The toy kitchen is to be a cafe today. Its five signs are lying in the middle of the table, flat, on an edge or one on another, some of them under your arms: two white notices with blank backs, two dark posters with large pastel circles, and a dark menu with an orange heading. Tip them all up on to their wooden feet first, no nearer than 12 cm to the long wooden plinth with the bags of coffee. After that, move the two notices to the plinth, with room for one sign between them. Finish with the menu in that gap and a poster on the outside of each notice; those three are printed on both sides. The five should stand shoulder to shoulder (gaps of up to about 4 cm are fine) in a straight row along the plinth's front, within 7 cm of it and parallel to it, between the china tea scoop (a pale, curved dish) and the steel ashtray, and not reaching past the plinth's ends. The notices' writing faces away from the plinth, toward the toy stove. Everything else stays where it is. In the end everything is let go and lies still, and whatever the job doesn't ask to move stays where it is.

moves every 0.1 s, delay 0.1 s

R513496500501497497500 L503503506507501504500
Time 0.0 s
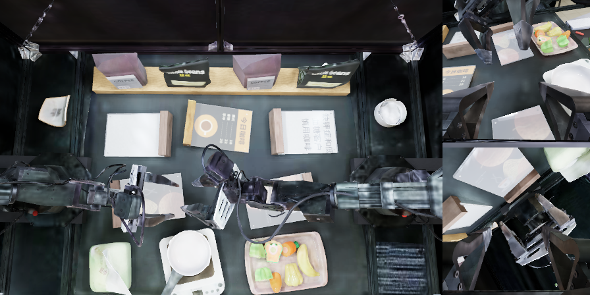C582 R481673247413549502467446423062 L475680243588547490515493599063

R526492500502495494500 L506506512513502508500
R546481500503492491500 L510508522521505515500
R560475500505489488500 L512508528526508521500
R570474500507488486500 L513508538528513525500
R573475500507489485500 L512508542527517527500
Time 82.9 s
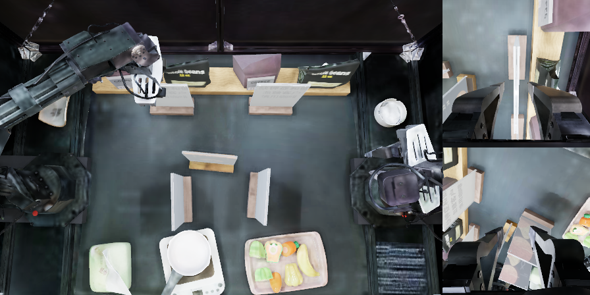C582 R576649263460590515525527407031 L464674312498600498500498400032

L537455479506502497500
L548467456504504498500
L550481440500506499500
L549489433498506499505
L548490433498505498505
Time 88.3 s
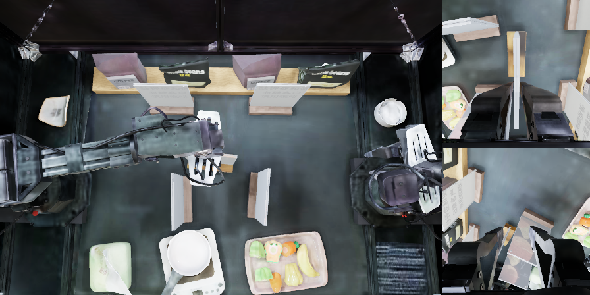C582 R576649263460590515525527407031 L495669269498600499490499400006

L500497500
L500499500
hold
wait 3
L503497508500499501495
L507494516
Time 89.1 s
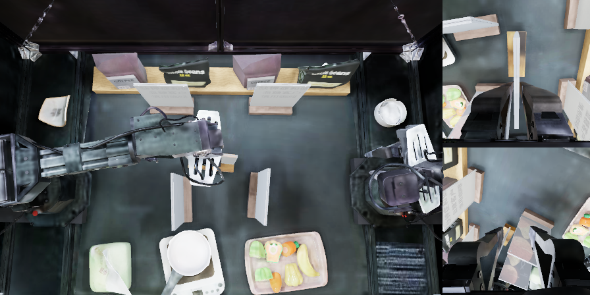C582 R576649263460590515525527407031 L495668270500600499490499400006

L512495535500497501495
L515501550500495502495
L514506562500493502495
L511509567500492502495
L507512566500494502495
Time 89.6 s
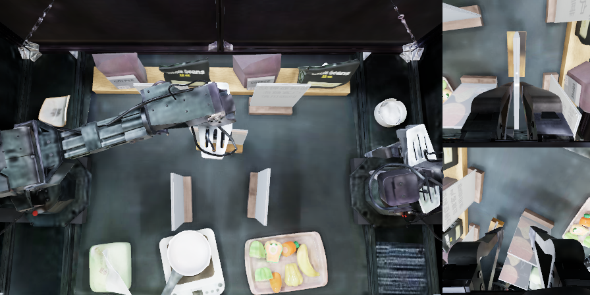C582 R576649263460590515525527407031 L501664285501600499494499400006

L504513563500496501495
L501515553500497501495
L500516543
L499517529
L499518520
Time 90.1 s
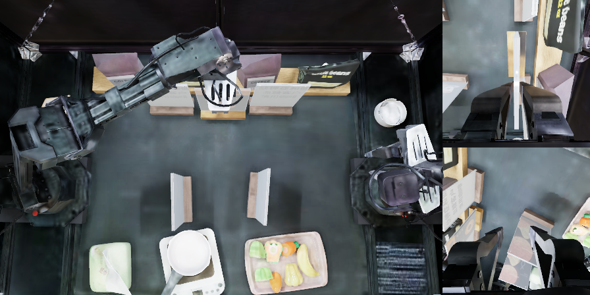C582 R576649263460590515525527407031 L503668307501600499499499400006

L500517512
L500517508
L498516505
L496516504
L496513504
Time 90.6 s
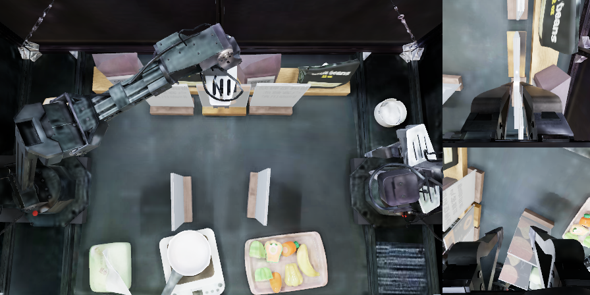C582 R576649263460590515525527407031 L504671310501600500499500400006

L496510504
L496508504
L496507504
L496507504
L496506504
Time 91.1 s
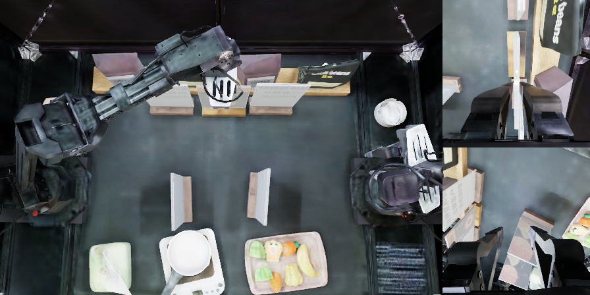C582 R576649263460590515525527407031 L504673310501600499499499400006

L497505505
L498505503
L499504502
L500502500
hold
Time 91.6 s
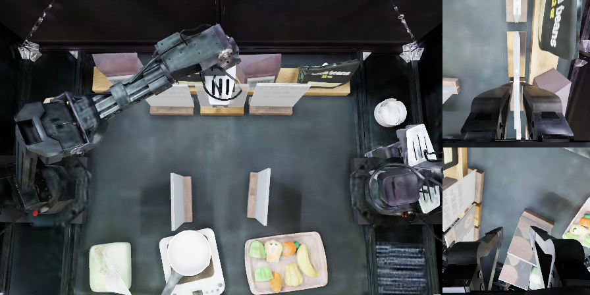C582 R576649263460590515525527407031 L503674311500600499499499400006

hold
hold
hold
R490501497501493496500 L500500500500500500517
R480503494501486491500 L500501500500500500517
R464506487503476485500 L500502500500500500523
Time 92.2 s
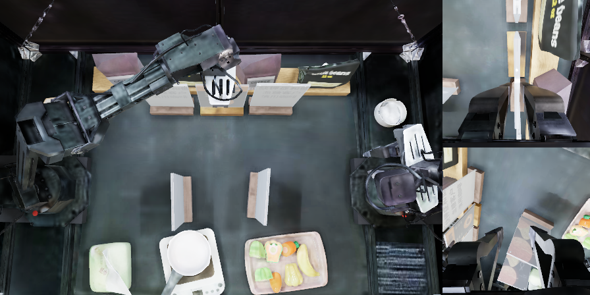C582 R574649263462592514529526408031 L503674311500600499499499400014

R453507483505470482500 L500502500500500500512
R445509478507465480500 L499490500500501500506
R443509477509464480500 L498479499
R442510476511464481500 L485467496501509500500
R442510474512465482500 L472462493502517500500
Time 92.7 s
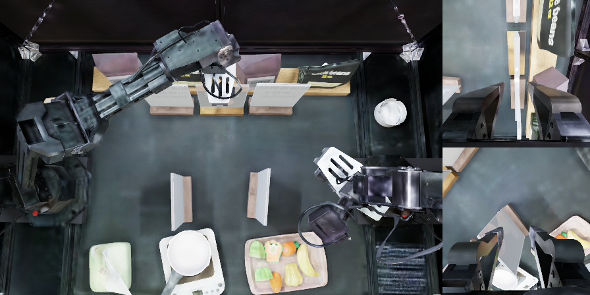C582 R552654255486599510575517437031 L502670311500600499497499400031

R443510473512466483500 L460463487503522499500
R445509474513466484500 L453468483504523498500
R458512481510474489500 L451477474504523498500
R471514486508481493500 L449482468505524498500
R486506493504490497500 L449484460505525497500
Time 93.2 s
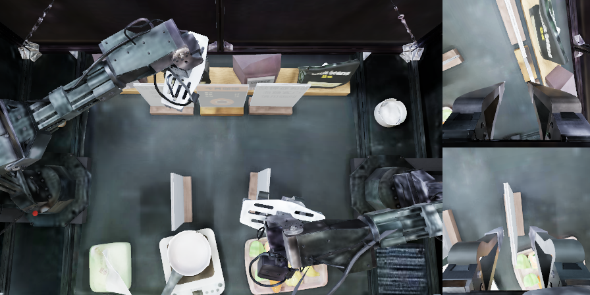C582 R528662245504597525598501481031 L484658304501600503463504407031

R495498497502495500500 L449487454505527497500
R500493499 L449489452506528496500
R501493499 L447492455506527495500
R502493498 L446494457507527493500
R502493498 L446498458507527493500
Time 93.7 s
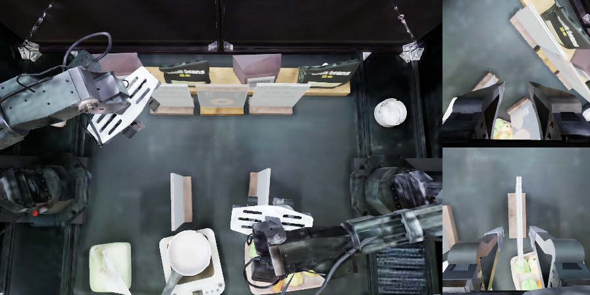C582 R525664244505596528599499487031 L460650286512599510429516431031

R502493499 L448500458507527492500
R501494500 L449501457507527492500
R501495500 L452502460506526492500
R500497500 L454504462506526492500
L463506469504521493500
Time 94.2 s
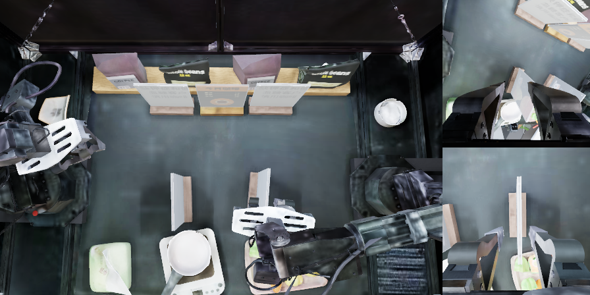C582 R526663244503596528599500488031 L436646269533593513412536467031

L472508476503518495500
L486508486501511499500
L496508493500505502500
L502508498499502503500
L503508499499501503500
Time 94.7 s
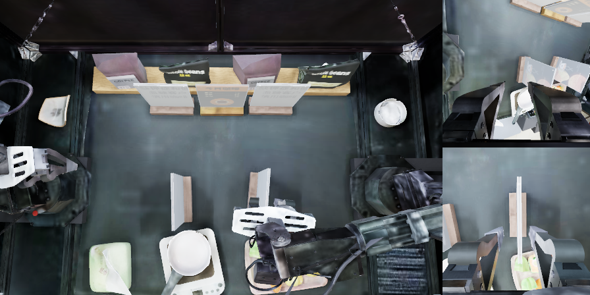C582 R526662244503596528599500488031 L426646261544589510412545485031

L504507499499501503500
L504507500499501504500
L503506500499501503500
L502504500
L501502500
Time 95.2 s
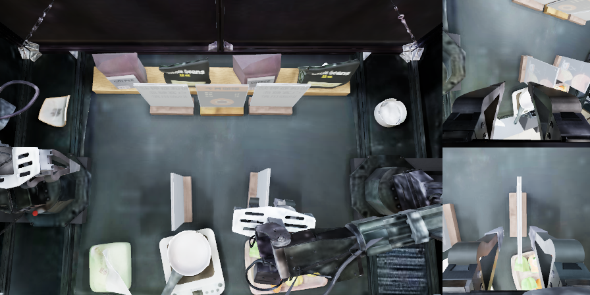C582 R526662244503596528599500488031 L427647261542590509411543486031

hold
hold
hold
hold
R501512501
R501524503
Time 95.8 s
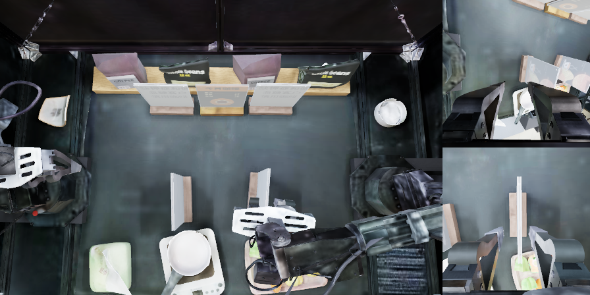C582 R525663244503596528599501488031 L427648261541591509410542486031

R502530504
R502529505
R503523505
R503519505
R503513505500503498500
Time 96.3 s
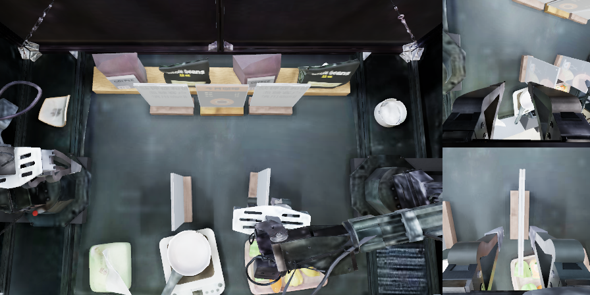C582 R525671244501596527600502490031 L427648261541591509410542486031

R503510505500503498500
R503508505500502498500
R502508504
R503507504
R503507504500502498468
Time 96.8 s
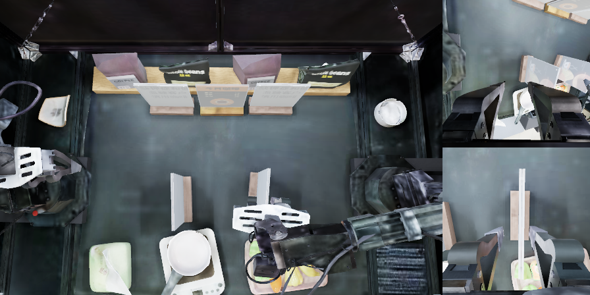C582 R525672244501596527599502490031 L427648261541591509410542486031

R502506503501502499468
R501505502501501499482
R500503501500501499495
R500503500500500499495
R500503500500500499495
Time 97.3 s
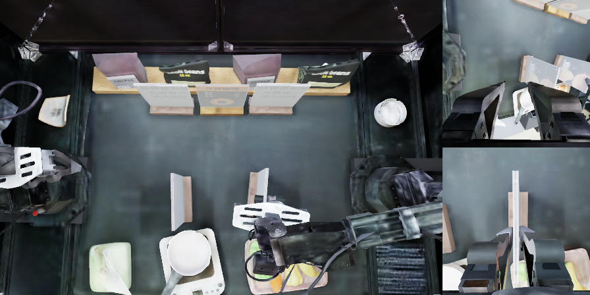C582 R526673245502596527599501488006 L427648261541591509410542486031

R500497501
R500492500
R500485500
R498478500
R497481500
R497487500
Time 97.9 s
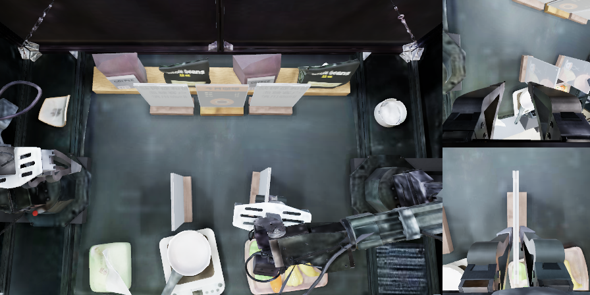C582 R527670245505596527599498487006 L427648261541591509410542486031

R497491500
R496491500
R496491500
R496491500
R498493500
R499495500
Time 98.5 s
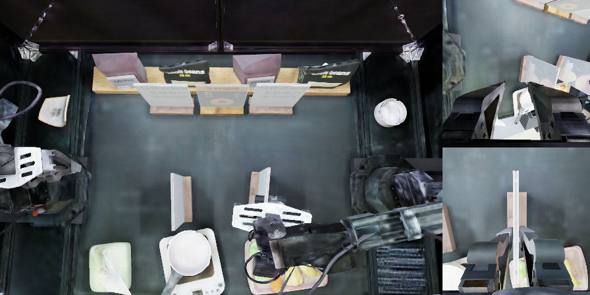C582 R526669245504596527599499488006 L427648261541591509411542486031

R499496500
R500497500
R500498500
hold
hold
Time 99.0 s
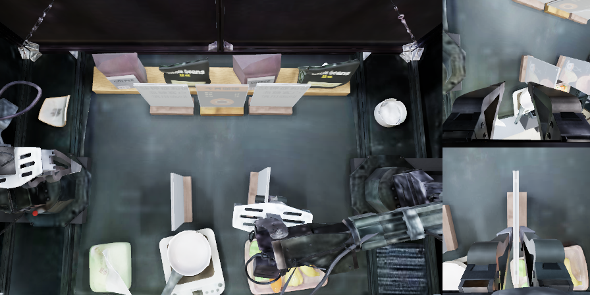C582 R526668245503596527599500488006 L427648261541591509410542486031

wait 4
R507497509501507500495
R514493517501513500495
R526493532501525500495
R536497543500534499495
R543501549500539498495
R546504551499541498495
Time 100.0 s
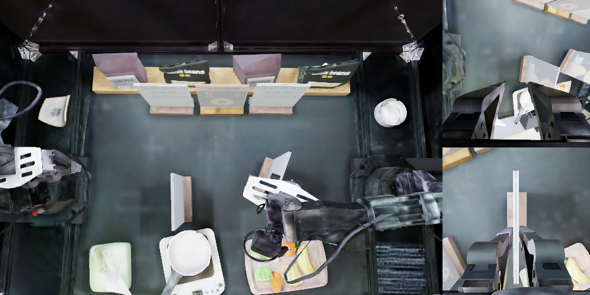C582 R535664256510596525590502457006 L427648261541591509410542486031

R548505549499540498495
R550505548499540498495
R552504545499538497495
R554503543499537497495
R552506542499538497495
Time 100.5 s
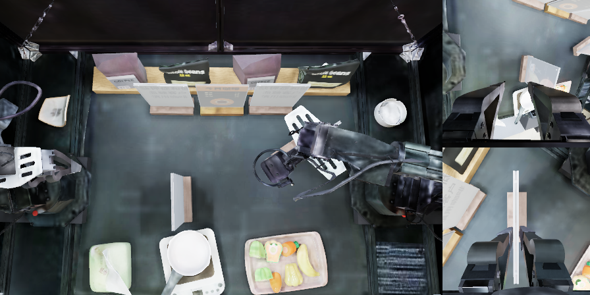C582 R556663279522596515549502413006 L427648261541591509410542486031

R549508543499539498495
R540510547499534499495
R532512551498528499495
R518515546498516499495
R507516542499508499495
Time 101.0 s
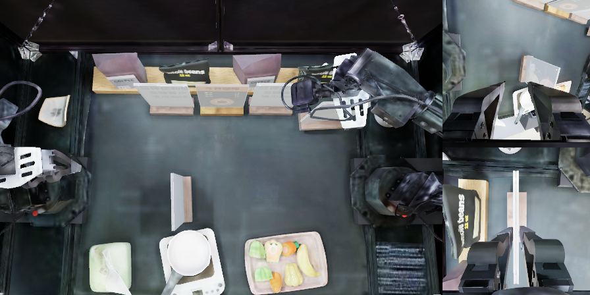C582 R575665300526596502501502400006 L427648261541591509410542486031

R500517529
R499518519
R499517510
R499516505
R500515501
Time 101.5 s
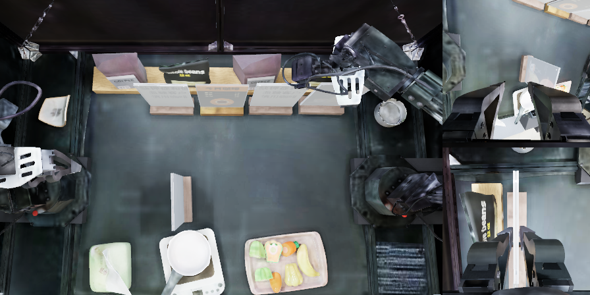C582 R576669311526597502496503400006 L427648261541591509410542486031

R501514499497500498495
R502512499497500498495
R502511498497500498495
R502509498498500498495
R502509498497500498495
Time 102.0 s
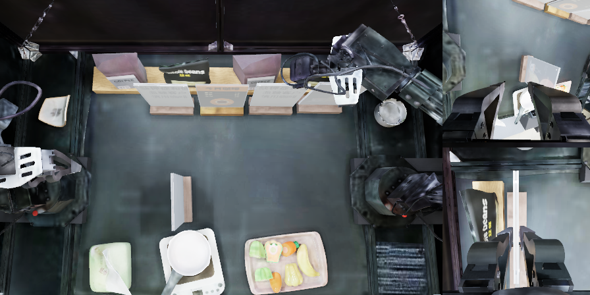C582 R575671311525597502497503400006 L427648261541591509410542486031

R502509498497500498495
R502509498497500498495
R502507498
R501504499
R501502499
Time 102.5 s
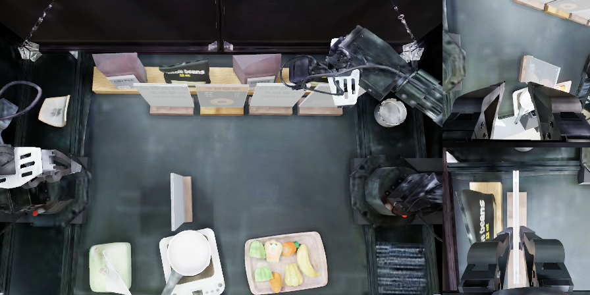C582 R576673311527596500497501400006 L427648261541591509410542486031

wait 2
R501502500500501500517 L510501497499501503500
R501503500500501500517 L520503494497502506500
R500502500500501500522 L535505488496505511500
R499502500500500500512 L545506485496505513500
R496488500501500500506 L553508481497506514500
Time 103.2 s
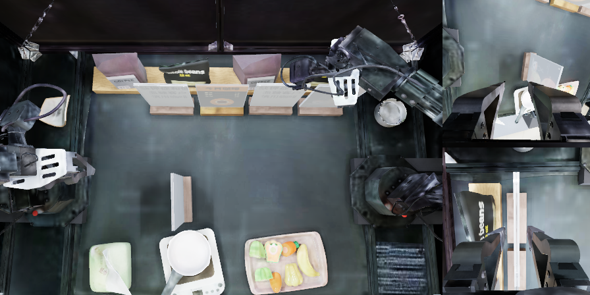C582 R576674311527596500497500400028 L434650258532595504406532487031

R492474499501499501500 L557509479497505514500
R494460489507493508500 L558510478498504514505
R498452479513487516500 L557512476499504514505
R499459457513484520500 L555511476500503512500
R498471440509484519500 L554509476500503510500
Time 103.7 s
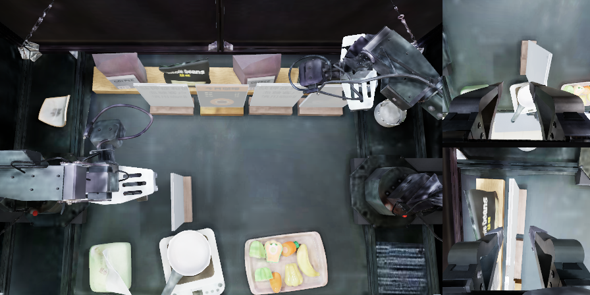C582 R576661306517598509505509400031 L459657249507600499401507493035

R497480431507482520500 L541511481501502506500
R498483429506481521500 L527513486501501504500
R500485431504481523500 L514505492
R501486433503481523500 L506497496
R501489446501484520500 L502492498
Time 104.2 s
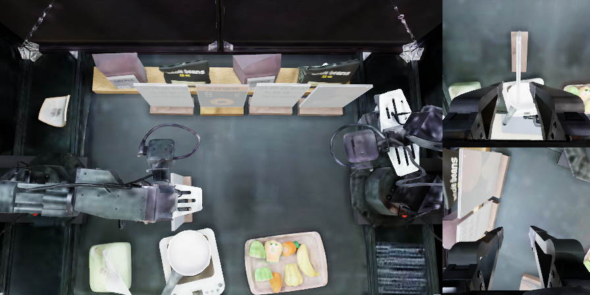C582 R576651277481596520526525407031 L473665243496600500400496496036

R500492457499486517500 L501491498500500497500
R499497476499493509500 L501491498500500497500
R497499490499497504500 L501491498500500497500
R497501496 L500492499
R497501499 L499493499
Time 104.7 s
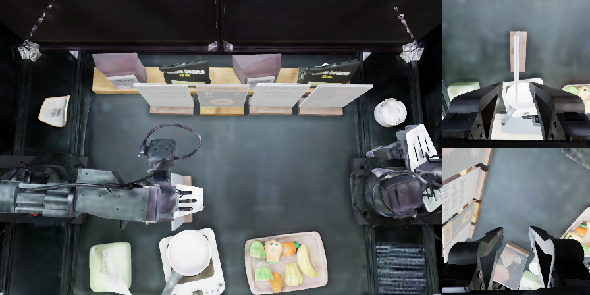C582 R577648263460590516535531412031 L473664243497600500400497495036

R497501499 L499495499
R497501499 L500497499
R497500500
R497501500
hold
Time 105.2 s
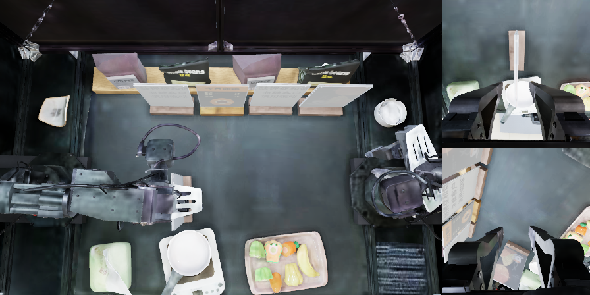C582 R577649263460590516535531412031 L473663243498600500400498495036

hold
hold
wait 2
L499512501
L499524501
L498530500
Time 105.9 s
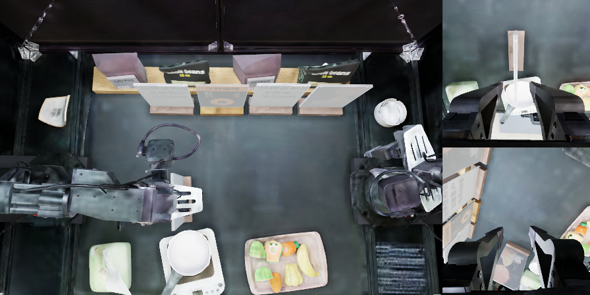C582 R576649263461590516535531411031 L474664243499600500400499495036

L497529500
L497524500
L497520500
L497515500500500502495
L497512500500500503495
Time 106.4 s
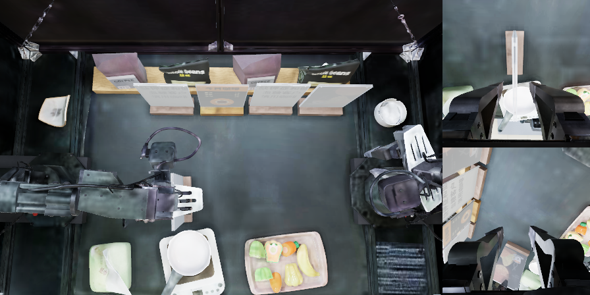C582 R576649263461591516535531411031 L474672243501600499400501495035

L497510500
L497510500
L496509500
L496508500
L497506500500500502469
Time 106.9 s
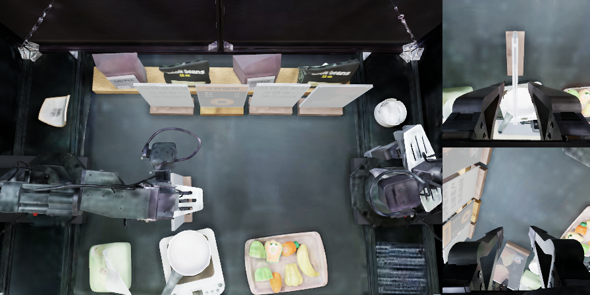C582 R576649263461590516535531412031 L474673243500600500400500495032

L498505499500500501469
L499503500500500501483
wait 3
L500496499
L500490500
L500483500
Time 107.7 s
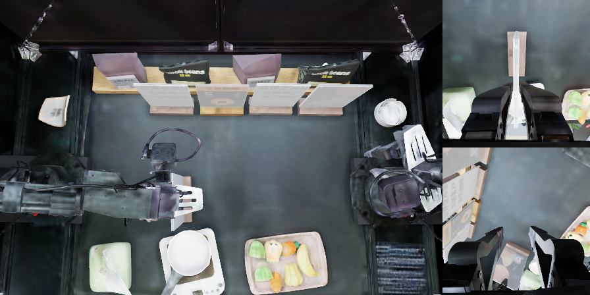C582 R576649263460590516535531412031 L473674243498600500400498495006

L502477500
L505479499500500497496
L505485499500500496496
L505488499500500496496
L505489500500500496496
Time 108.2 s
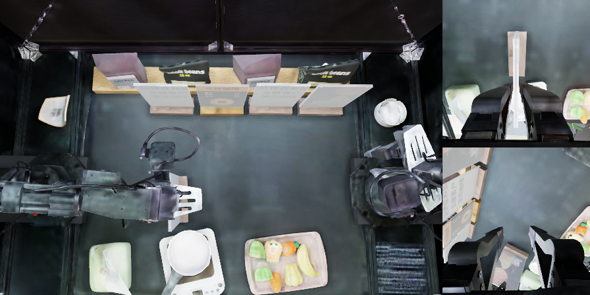C582 R576649263460590516535531412031 L472671243495600500400495495006

L505489500500500496496
L505489500500500496496
L503490501500500497496
L502493501
L501495500
L500498500
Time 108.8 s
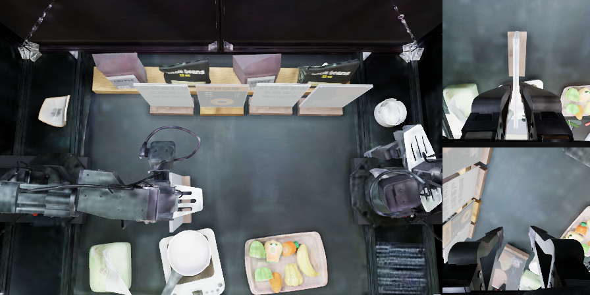C582 R576649263460590516535531412031 L473668243498600500400498495006

hold
hold
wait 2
L493496509500494500496
L487493518500488500496
L474494535500477500496
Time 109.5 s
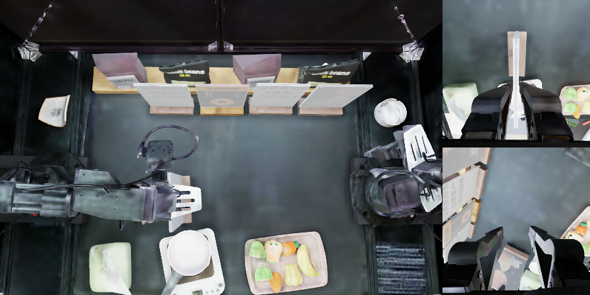C582 R576649263460590516535531412031 L473667244499600500400499492006

L463499548500469501496
L456502555500464502496
L453505555499462503496
L451506554499461502496
L449508552499460502496
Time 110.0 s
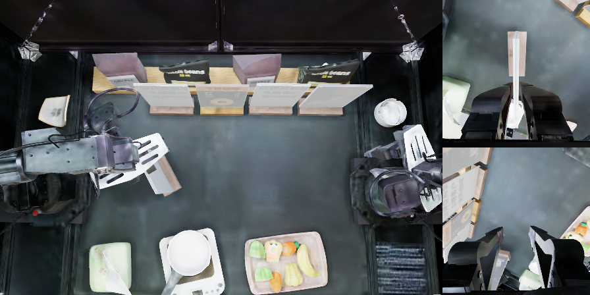C582 R576649263460590516535531412031 L457663264501600500416501446006

L448507549499461503496
L448506548498461504496
L451508548498459504496
L454510550498457503496
L465513553498462502496
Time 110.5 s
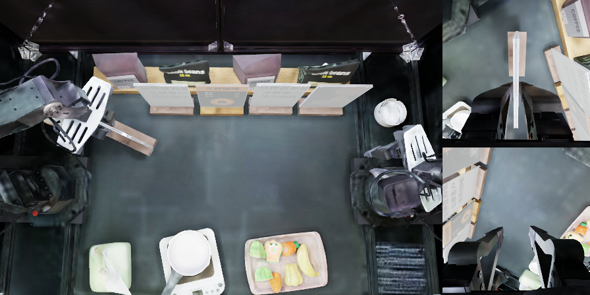C582 R576649263460590516535531412031 L437663287501600500464501407006

L473515557498467501496
L485518551497480501496
L493517546498490501496
L499518531498497501496
L500519521
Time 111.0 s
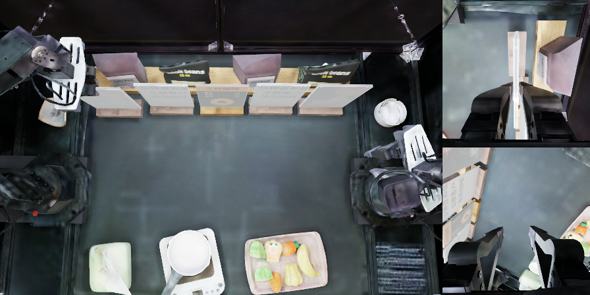C582 R576649263460590516535531412031 L428667309501600501499501400006

L500519511
L499517505
L498515502
L497517499496500502496
L497515499496500502496
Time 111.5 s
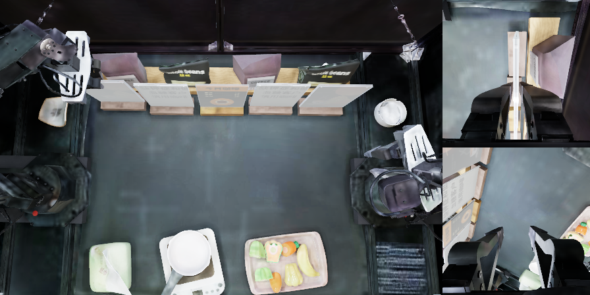C582 R576649263460590516535531412031 L429670314502600502499502400006

L496513498496500502496
L496511498497499502496
L496511498497499502496
L496511498497499502496
L496510498497499502496
L497507499
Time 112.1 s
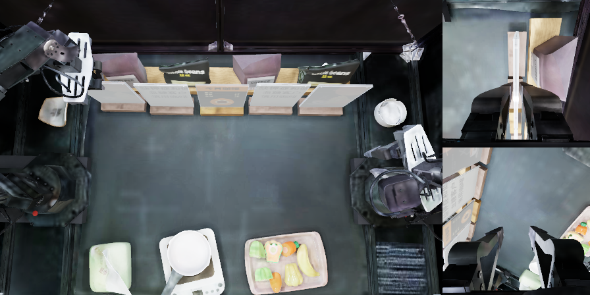C582 R576649263460590516535531412031 L429672313501600501499501400006

L498505500
L499503499
hold
hold
hold
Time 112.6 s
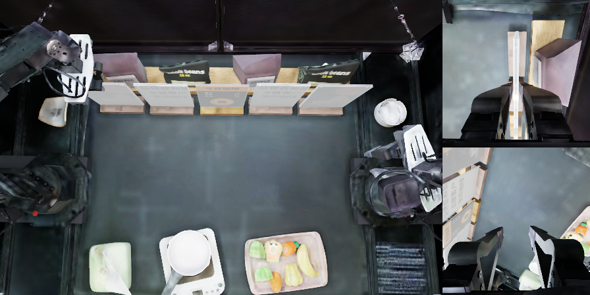C582 R576649263460590516535531412031 L428674313500600499500499400006

L500501500500501499518
L500502500500501499518
L500502500500500500523
L500501500500500500512
L500487499500501500506
L500474498501503500500
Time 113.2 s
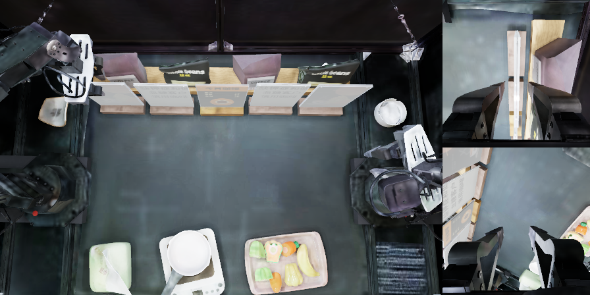C582 R576649263460590516535531412031 L428674313500600499500499400031

L501459488508518497500
L502452477516534495500
L503458457517542494500
L502470440514544495500
L499479432513545494500
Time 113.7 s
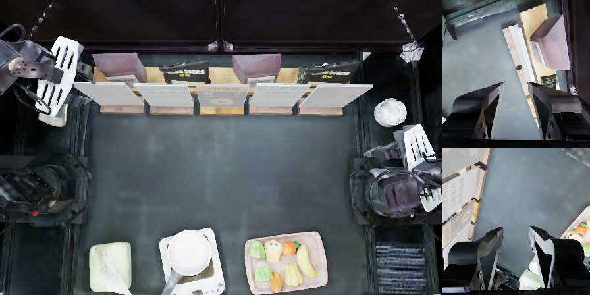C582 R576649263460590516535531412031 L428658303508599513462515409032

L498482430513546493500
L497484433512546491500
L496486434510546491500
L496490447507538492500
L497493459505531493500
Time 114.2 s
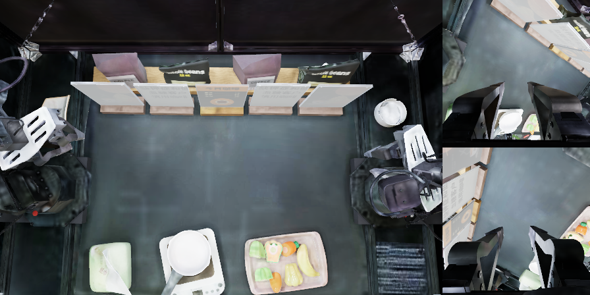C582 R576649263460590516535531412031 L426649273533593518417537458032

L498497477503517497500
L500500490501508499500
L502502497500503501500
L502503500
L502503501
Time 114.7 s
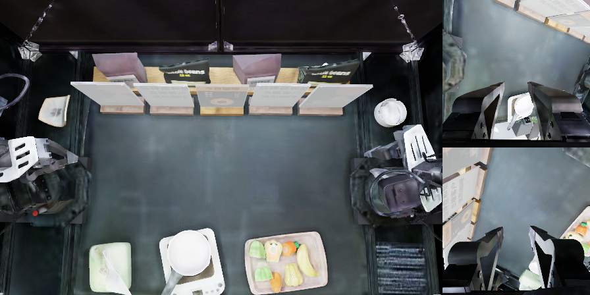C582 R576649263460590516535531412031 L425647265541590513413543476032

L502503500
L502502500
hold
hold
hold
hold
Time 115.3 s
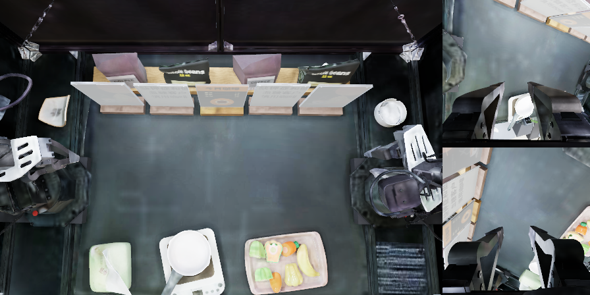C582 R576649263460590516535531412031 L426648265540591513412542476032

hold
hold
hold
hold
hold
